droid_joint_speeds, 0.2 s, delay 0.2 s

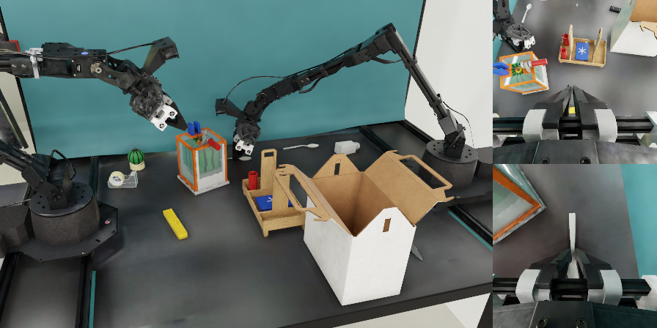R joints -33 39 -8 13 35 -28, 288 36 14, 11 42 -90, 97 -24 0, 5. L joints 0 -47 51 9 42 -13, 22 204 253, 11 -70 -71, -99 -15 0, 0. Camera -811 277 627, 84 -21 -49, -24 -97 0

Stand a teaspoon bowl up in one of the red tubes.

[-0.01, -0.27, 0.03, 0.13, 0.27, 0.26, 1.00, 0.00, 0.00, 0.00, 0.00, 0.00, 0.00, 1.00]
